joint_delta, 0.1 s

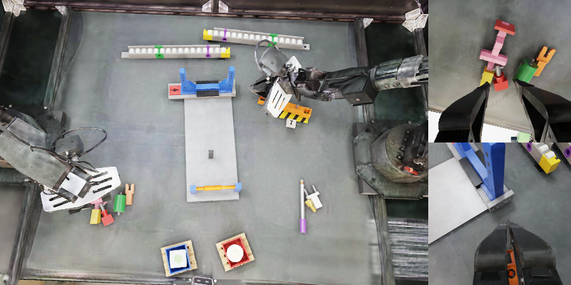R joints -24 1 54 1 -13 -2, 164 -107 59, 31 67 -67, 91 -41 1, 0. L joints -27 -7 46 -5 52 -140, -137 247 63, -7 3 -100, 40 -91 -6, 31. Camera -209 -11 784, 29 0 -96, 3 -100 1

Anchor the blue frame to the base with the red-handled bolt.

L447594384550618419501
